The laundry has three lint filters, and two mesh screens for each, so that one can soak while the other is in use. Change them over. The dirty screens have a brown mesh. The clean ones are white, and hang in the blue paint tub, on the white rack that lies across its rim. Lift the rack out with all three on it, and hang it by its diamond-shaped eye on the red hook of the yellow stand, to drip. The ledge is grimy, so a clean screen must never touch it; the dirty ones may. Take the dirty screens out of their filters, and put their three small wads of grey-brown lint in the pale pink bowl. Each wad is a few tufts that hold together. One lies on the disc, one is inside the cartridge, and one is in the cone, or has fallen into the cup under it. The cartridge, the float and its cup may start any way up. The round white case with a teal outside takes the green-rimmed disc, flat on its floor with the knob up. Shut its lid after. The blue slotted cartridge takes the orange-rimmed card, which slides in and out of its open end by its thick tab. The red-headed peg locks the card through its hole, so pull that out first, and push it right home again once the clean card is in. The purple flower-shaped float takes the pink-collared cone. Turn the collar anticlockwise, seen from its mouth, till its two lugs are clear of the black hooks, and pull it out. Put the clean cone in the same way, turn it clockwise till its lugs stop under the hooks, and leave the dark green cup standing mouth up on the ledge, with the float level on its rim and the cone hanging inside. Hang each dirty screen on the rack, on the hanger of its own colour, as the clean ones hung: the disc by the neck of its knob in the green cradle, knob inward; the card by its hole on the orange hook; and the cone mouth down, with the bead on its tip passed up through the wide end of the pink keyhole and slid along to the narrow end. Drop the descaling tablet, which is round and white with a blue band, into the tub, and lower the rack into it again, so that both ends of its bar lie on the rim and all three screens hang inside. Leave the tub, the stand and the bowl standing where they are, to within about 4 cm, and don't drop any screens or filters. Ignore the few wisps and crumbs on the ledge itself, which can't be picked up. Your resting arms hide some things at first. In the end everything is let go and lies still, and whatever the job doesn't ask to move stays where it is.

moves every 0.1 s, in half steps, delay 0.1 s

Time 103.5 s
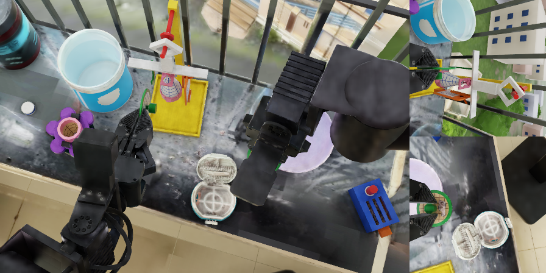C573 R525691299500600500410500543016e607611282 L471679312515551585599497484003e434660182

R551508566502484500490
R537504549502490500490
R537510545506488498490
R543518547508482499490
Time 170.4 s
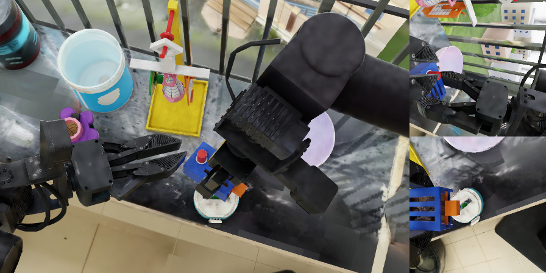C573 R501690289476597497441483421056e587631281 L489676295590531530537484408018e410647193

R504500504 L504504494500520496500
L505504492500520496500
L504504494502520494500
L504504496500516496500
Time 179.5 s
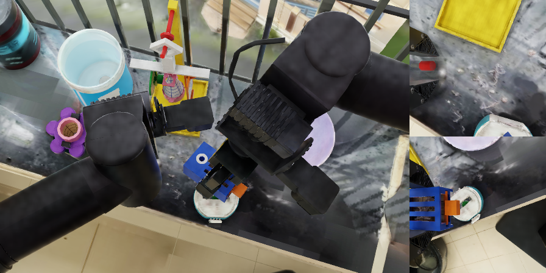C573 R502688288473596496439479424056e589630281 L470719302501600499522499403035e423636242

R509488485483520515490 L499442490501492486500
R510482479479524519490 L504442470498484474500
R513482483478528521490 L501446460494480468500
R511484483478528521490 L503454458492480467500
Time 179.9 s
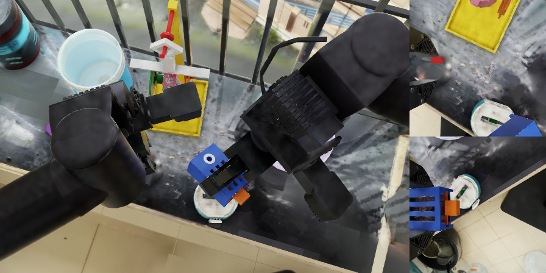C573 R503685286460591489431463438056e599632276 L471706299514599499529495404035e416633239

R511486485480528521490 L505460460488478469500
R511486487480530523490 L509462463486478471500
R511488491482530523490 L512464469484478473500
R513490491484530521490 L514464471482478473500
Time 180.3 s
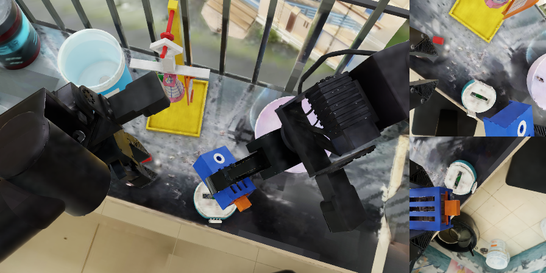C573 R504681284444582487428444459056e611633266 L473697292535593494540479411035e412636231

R511492493486530521490 L516466477480480474500e507520482
R511494493486532521490 L515470481478480476500
R508496495488532521490 L519474485476480476500
R508498495488532521490 L519474489476480478500
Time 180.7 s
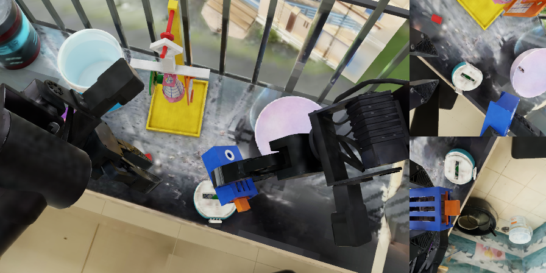C573 R506678285429571495431430481056e622633254 L476690287552584487547459422035e413639228

R508500497488532521490 L518476495473482480500
R508502499490532521490 L518478497473482480500
R504504500492532522490e525500430 L516478505473482482500
R502504500492530522490e517506431 L514478507471480486500e461424541
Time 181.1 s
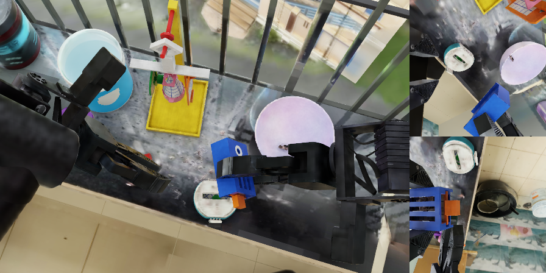C573 R506677287419558510441419500056e630631241 L481686285567571478546437437035e414639231

R500504502492532524490 L507474517469476490500e465420546
R500504504494532524490 L507468519465474487500e479430547
R496504504496532524490 L504466526463472485500e491440545
R493504508496532526490 L500470532465472487500e501452540
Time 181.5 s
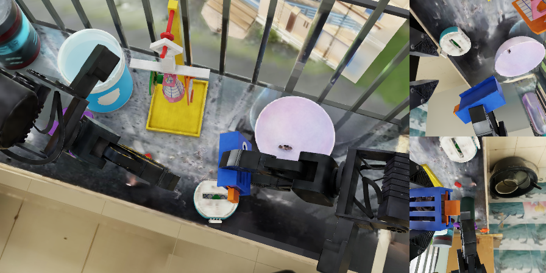C573 R507677291415545528457411514056e632633228 L485682285576558473545422457035e411630237

R491504509496530528490 L496480532469476492500
R493508514498530526490 L498484526471480492500
R493512516500530526490 L498486528473478492500
R489510515500530528490 L494486530472476494500
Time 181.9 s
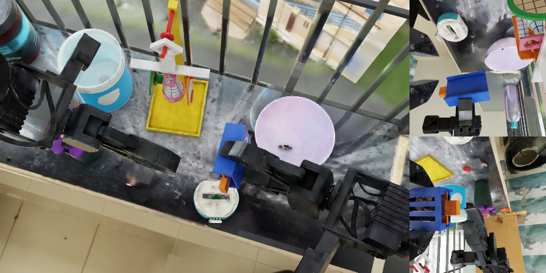C573 R505677295417529547478404520056e627639216 L485677290585545474542411484035e412623244

R489512517500528528490 L488486531472474494500
R487510519502528530490 L484486531474474496500
R486512521504528530490 L487494519486484499500
R482512521504526530490 L491502507496494502500
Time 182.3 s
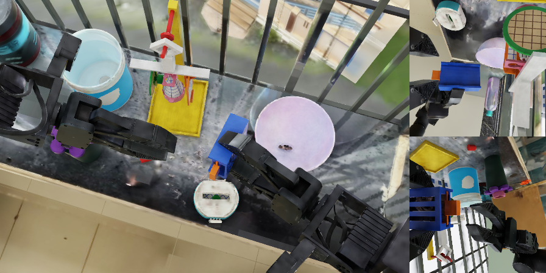C573 R504678300424510564503402519056e617648206 L484674296591537482539408507035e413618247

R482510521504522528490
R484506521504518524490 L496502502e492476503
R487506517503516520490 L496502502e492472505
R491502509501508512490 L492506497
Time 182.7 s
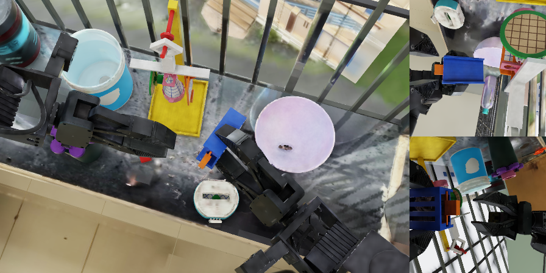C573 R501680304434495575524404515056e605654201 L484674296592536483538408509035e413617248

R490500505501506508490
R491498507503508510490 L502498502
R489500507503508512490 Le494474506
R491502509503508512490 Le493470508
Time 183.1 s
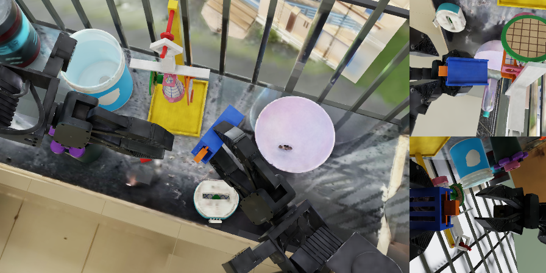C573 R500680306440490579531406511056e599657201 L484674296591536483538408509035e412615248

R491502509503508512490 L494500500
R491500507501506510490 L500496502
R494498504500502506490
R496496500e503502510
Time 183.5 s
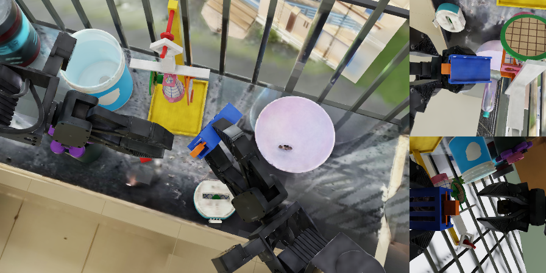C573 R499681308444485582538408509056e594659201 L483674296591537483539408508035e411612249

R496498498e505500508
R496498498
R498496498
R498496498
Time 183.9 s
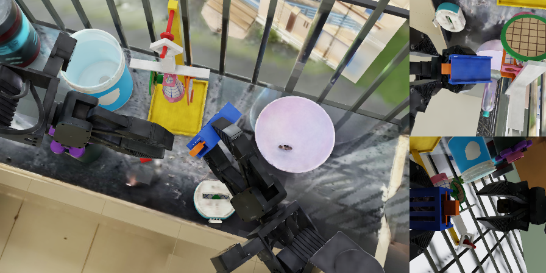C573 R499681308444484582538408509056e595659202 L483674296591537483539408509035e411612249

R498498498
hold
hold
hold
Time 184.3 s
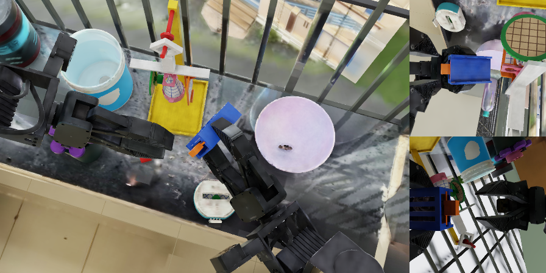C573 R499681308444484582539408509056e595659202 L483674296591537483539408509035e411612249

hold
L514504499
L526508498
L530512496
L527512494498502500500e511496511
L518510495e509490513
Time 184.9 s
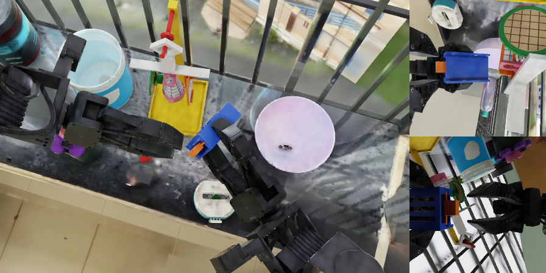C573 R499681308444484582539408509056e595659202 L488675297591537483539408509035e412612249

L512508495
L512504499
L512506497
L512508495
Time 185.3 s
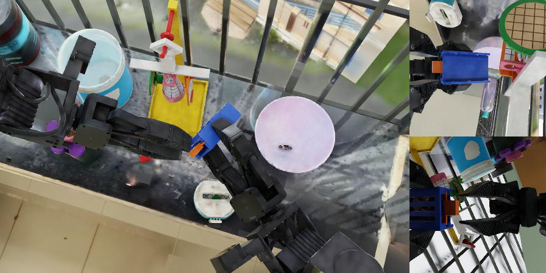C573 R499681308444484582539408509056e595659202 L491676296591537483539408509035e413611250

L513508493
L513508493e505492508
L506506496e505490508
L500504496
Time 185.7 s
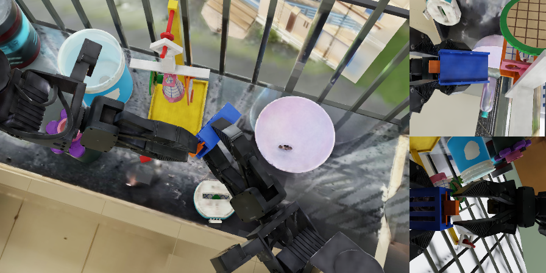C573 R499681308444484582539408509056e595659202 L493677295591537483538408509035e413611250

hold
hold
hold
hold
L500502500500502500465
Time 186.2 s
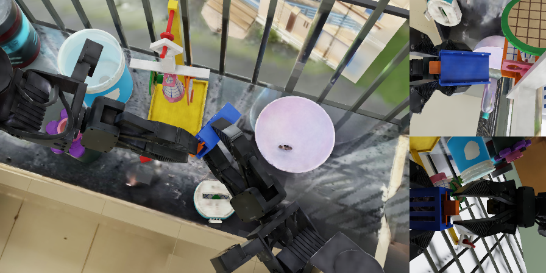C573 R499681308444484582539408509056e595659202 L493677295591537482539408509035e413611251

L500500500500502500465
L500500502500500500474
L500500502500500500482
L500500500500500500482
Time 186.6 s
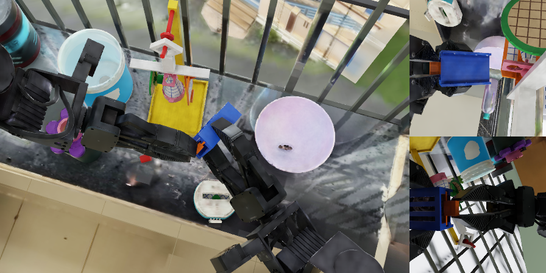C573 R499681308444484582539408509056e595659202 L493677295591537482539408509019e413610251

L500500500500500500482
L485492483
L472486466
L460480449
L456476445
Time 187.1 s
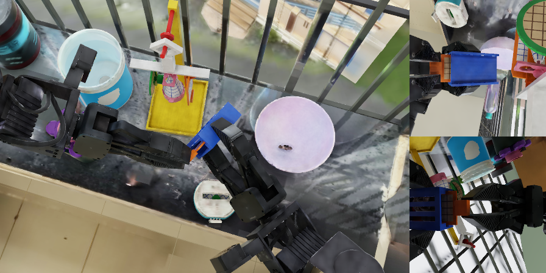C573 R499681308444484582539408509056e595659202 L490675291591537482539408509019e409609247

L469482462
Re511500515 L469482462
Re513500515 L463478451
L469482462
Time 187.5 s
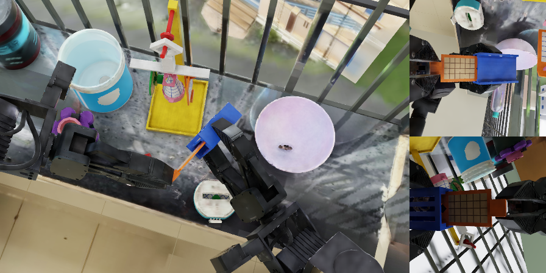C573 R499681308444484582539408509056e596659203 L483672282591537481539408509019e401607238

L474486470
L476486468e478480472
L462504465506494498490e468486446
L453526462510486499490
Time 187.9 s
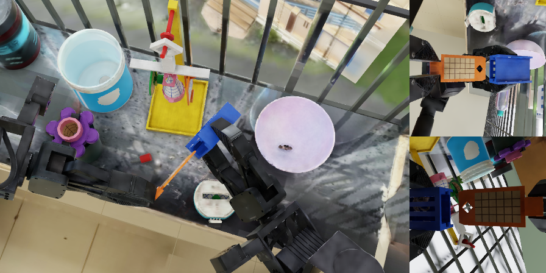C573 R499681308444484581539408509056e596659204 L477669275591537483539408508019e395604230

L445538456510482497490
L466526465504490496490
R522504506495504492490e524492502 L466524471506490502490
R543508511489506483490e537482493 L458532475512488505490
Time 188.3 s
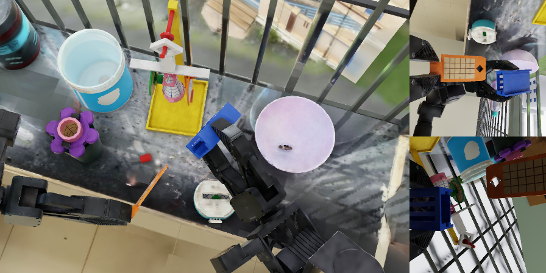C573 R500681308445485582538408509056e597658204 L469675269593537494537407505019e389604216

R553510510487506481490 L442540466512484507490
R538508505491506487490 L464528473506488504490
R542508507491506485490 L461528479507490509490
R551512510487508481490 L451536484513488515490
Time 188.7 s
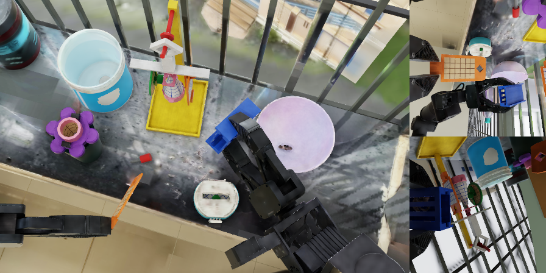C573 R508682311447497585528405515056e603655202 L459681266591541505541409501019e386602204

R561510514487508479490 L443540480513486517490
R563510513485508479490 L443542482511486519490
R571512515484510475490 L443544490512486523490
R557508512487508481490 L456534493509490519490
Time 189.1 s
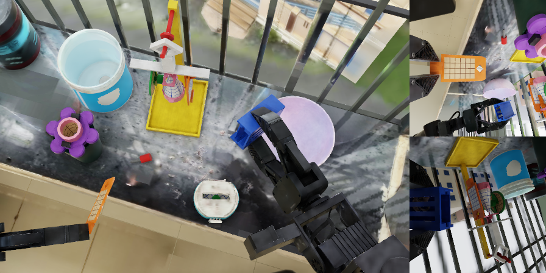C573 R519685313453514587515404523056e609651200 L448689265583552519554416496019e385600194

R557506512487508481490 L458532497507490519490
R567514515484510477490 L452536505510490525490
R557508514487508481490 L460530501509492521490
R555506512487508481490 L466526504507492521490
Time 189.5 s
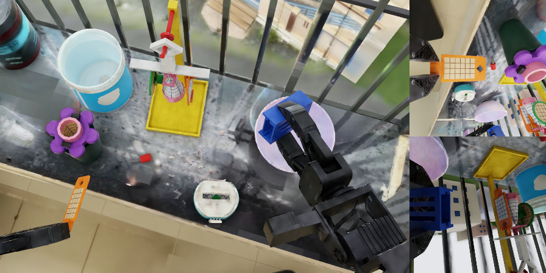C573 R531687316461529587503406533056e613648200 L438696266572563529567426494019e385598188

R567510515484510475490 L459532511508490527490
R557506514489508479490 L467526508507494521490
R553506516494508477490 L465526514506494523490
R561512516492510469490 L454534525508492533490
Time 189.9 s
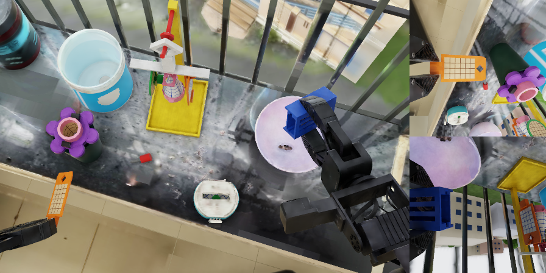C573 R543689319472543586491410542056e616647201 L430702269559572537578438494019e386597185

R547510515500508466490 L454534533507492537490
R523510510510504467490 L457532537508494535490
R508516501505500480490 L480518525505498518490
R502516498505500482490 L484518527503498518490
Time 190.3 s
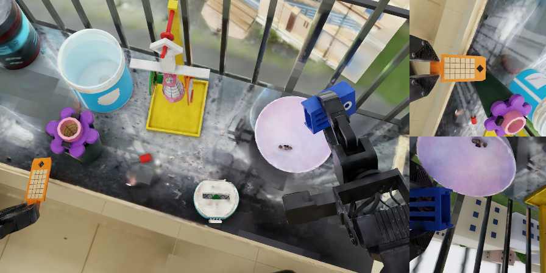C573 R551691321486545588473413541056e616648204 L420708277538581544591459496019e385598186

R506510502512500475490e476516492 L471524542504496530490
R502516498507500480490 L483516537502498522490
R502516498507502482490 L489512541501500518490
R504512500512502477490 L476514558502500526490
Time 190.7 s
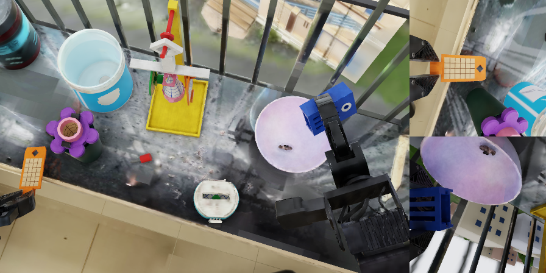C573 R551692322492540591460415534056e612650203 L415712283523586546597475498019e385600191

R502514498507500480490 L481510563504502524490
R502514498507500480490 L491508564503504520490e507532547
R502508500509500481490 L490510561501504520490e509534549
R500512498507502482490 L498514554499502516490
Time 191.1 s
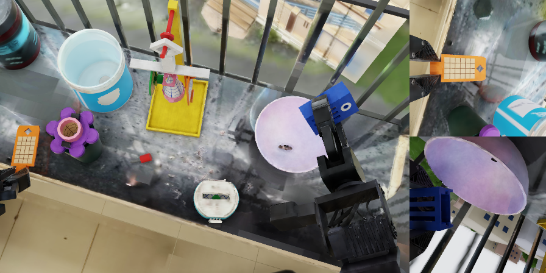C573 R552693322497534594448419528056e609652203 L410713296508588548600492497019e386604200

R502508500505502486490 L499516536497502514490
R498508498505502486490 L500516528499502508490
R500504498507500484490 L501520516
R498508498507500486490 L500524504
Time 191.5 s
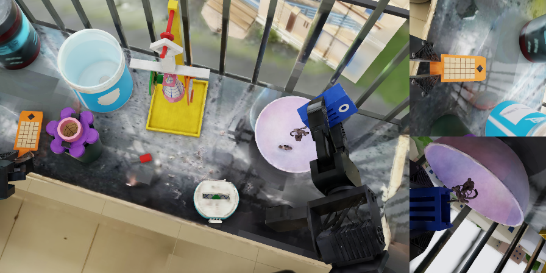C573 R551693322501529596440424524056e606654202 L409716303502588547600500496019e388608207

R500506498505502488490 L500524496
R498504498505500490490 L500520496
R500504498502500494490 L502516498
R498504498507500482490 L502512496
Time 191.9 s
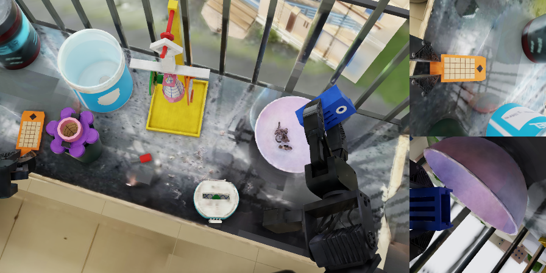C573 R551694321503525597434428521056e604655202 L409719304502588547600500496019e388610209

R494502496514502471490 L502506496
R492508493516502467490 L500504496
R492508495516502469490 L500504496
R498508498507502482490 L500504496
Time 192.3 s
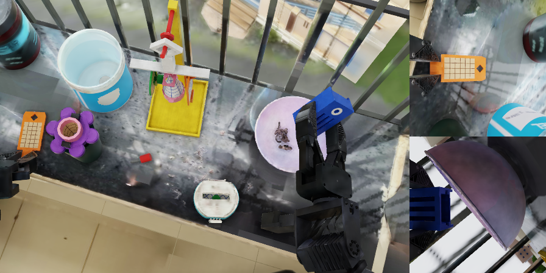C573 R550693321507513599421440513056e599657202 L409720303502588547600500496019e389610209

R500508498 L500504496
hold
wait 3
L500500500500500500517
L500500500500500500517
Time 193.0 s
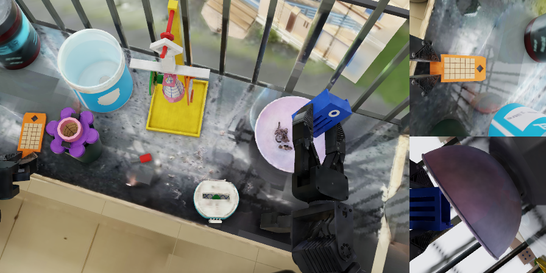C573 R549694320508511599418444513056e597658202 L409721303502588547600500496020e389610209

L500500500500500500515
L500500500500500500506
hold
hold
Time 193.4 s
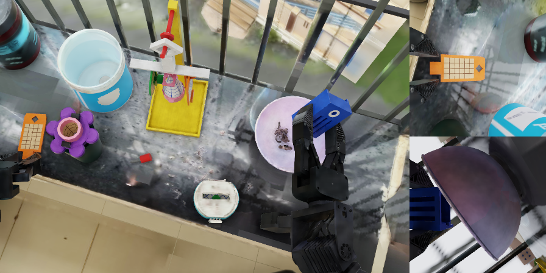C573 R549694320508511599418444513056e597658202 L409721303502588547600500496034e388610209

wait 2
L501480492
L499460484
L501442482
L503436482506500500500
L528450474514500497500
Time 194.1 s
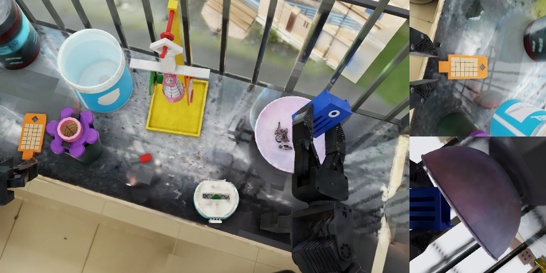C573 R549694320508511599418444513056e597658202 L410714299502589546600500495034e387607204

L546466467520500495500
L558484452518502495500
L565492457520502495500
L571494467522502496500
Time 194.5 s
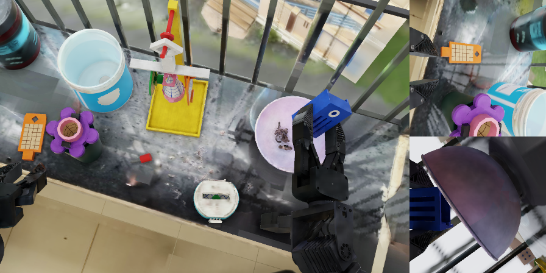C573 R549694320508511599418444513056e597658202 L419706295504580559600499495034e386603195

L573500467521504493500
L574500479521504493500
L575502489522502496500
L575502495520502495500
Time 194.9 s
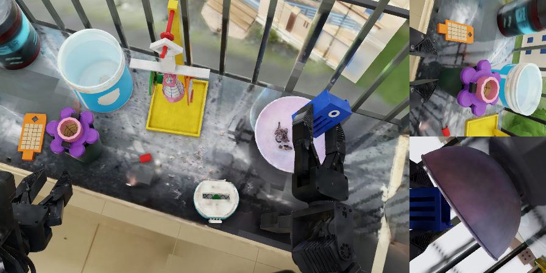C573 R549694320508511599418444513056e597658202 L431704292507568573600498493034e386606192

L574506499520504495500
L573504511524504496500
L569508513522502498500e523566520
L569510517520502497500e529570518
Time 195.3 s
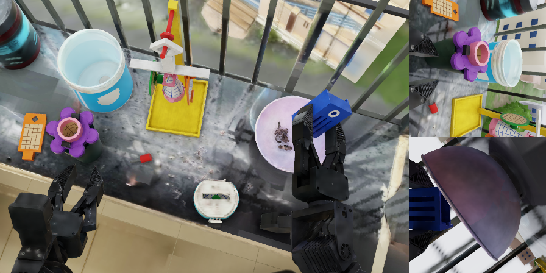C573 R549694320508511599418444513056e597658202 L445703294510554584599498490034e389615197

L571508521522502496500
L571508523522502496500
L568504529522502498500
L568500535524502498500
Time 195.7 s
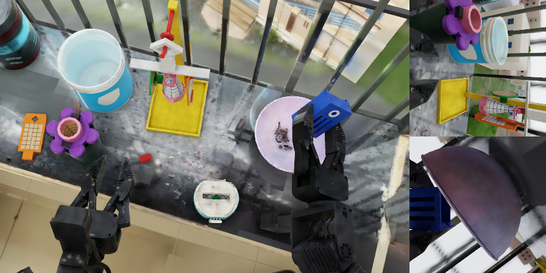C573 R549694320508511599418444513056e597658202 L459703299512539591599498488034e396629202

L567500539524502498500
L542502523514500497500
L542500523514500497500e540544507
L550496534520500497500e553554510
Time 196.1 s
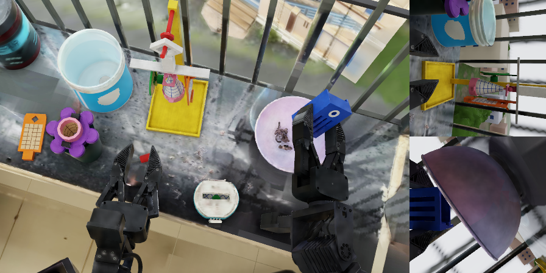C573 R549694320508511599418444513056e597658202 L470703305514525596599499486034e404640207

L560498536520500495500
L540502523514500497500
L530500522512500499500
L528498522512500499500
